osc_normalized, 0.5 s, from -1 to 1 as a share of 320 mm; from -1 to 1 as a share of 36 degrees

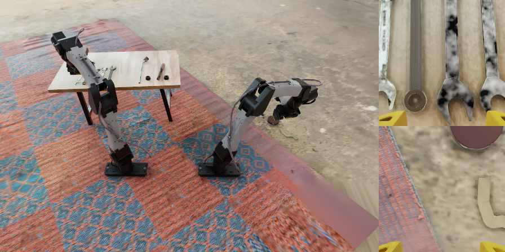R 237 -548 139, 37 9 -92, 23 -97 0, 44. L 304 412 363, 61 4 -79, 6 -100 0, 45. Camera -741 -84 990, 73 0 -68, 0 -100 0

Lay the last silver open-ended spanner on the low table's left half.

[0.000, 0.000, 0.000, 0.000, 0.000, 0.000, 0.03, 0.001, 0.000, -0.002, 0.000, 0.000, 0.000, 0.04]
